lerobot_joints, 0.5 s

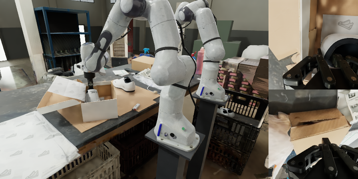R joints 25 24 -57 -122 75 139 -75, 586 -579 184, 53 10 -84, 13 97 20, 2. L joints -8 25 10 -122 -25 155 -36, 619 323 84, 20 -11 -97, -82 52 -23, 23. Camera -290 937 540, 58 -71 -39, -77 -64 1
{"right_j1.pos": 25.2, "right_j2.pos": 24.4, "right_j3.pos": -56.9, "right_j4.pos": -121.8, "right_j5.pos": 75.4, "right_j6.pos": 139.5, "right_j7.pos": -74.7, "right_grip.pos": 3, "left_j1.pos": -8.0, "left_j2.pos": 24.6, "left_j3.pos": 10.1, "left_j4.pos": -121.7, "left_j5.pos": -24.8, "left_j6.pos": 155.0, "left_j7.pos": -36.2, "left_grip.pos": 26}

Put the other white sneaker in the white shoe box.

{"right_j1.pos": 25.2, "right_j2.pos": 24.4, "right_j3.pos": -56.9, "right_j4.pos": -121.8, "right_j5.pos": 75.4, "right_j6.pos": 139.5, "right_j7.pos": -74.7, "right_grip.pos": 2, "left_j1.pos": -8.1, "left_j2.pos": 24.1, "left_j3.pos": 10.2, "left_j4.pos": -122.2, "left_j5.pos": -24.7, "left_j6.pos": 155.0, "left_j7.pos": -36.3, "left_grip.pos": 25}
